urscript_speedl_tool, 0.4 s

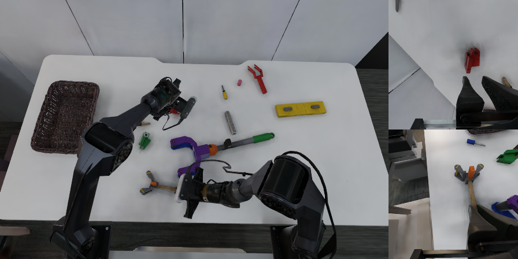R -29 879 162, -69 71 16, 24 1 97, 9. L -81 833 487, -8 92 38, -48 30 -82, 35. Camera 903, 2 91 41, 100 -3 0

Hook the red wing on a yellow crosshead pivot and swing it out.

speedl(in_tool([0.000, 0.000, 0.000, 0.00, 0.00, 0.00]), a=5) # right
rq_move(255) # right
speedl(in_tool([0.006, -0.003, 0.067, 0.01, 0.01, 0.00]), a=5) # left
rq_move(165) # left
